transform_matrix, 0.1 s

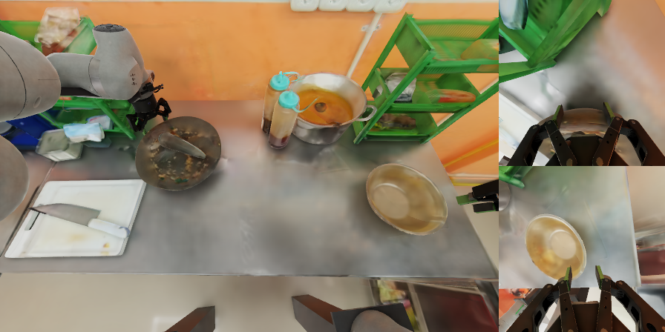R 298 -615 128, 13 29 -95, -40 -86 -31, 53. L 714 322 64, -4 11 -99, 68 -73 -11, 87. Camera 200 2 628, 48 -4 -87, -10 -100 -1
right matrix: 0.909 -0.396 0.133 0.298 -0.417 -0.863 0.285 -0.615 0.002 -0.315 -0.949 0.128; gripper: 0.053
left matrix: 0.734 0.677 -0.042 0.714 0.677 -0.727 0.113 0.322 0.046 -0.111 -0.993 0.064; gripper: 0.087

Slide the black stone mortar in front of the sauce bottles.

right matrix: 0.908 -0.397 0.132 0.298 -0.418 -0.863 0.285 -0.615 0.001 -0.314 -0.950 0.128
left matrix: 0.734 0.677 -0.053 0.712 0.678 -0.726 0.117 0.324 0.041 -0.122 -0.992 0.059; gripper: 0.088
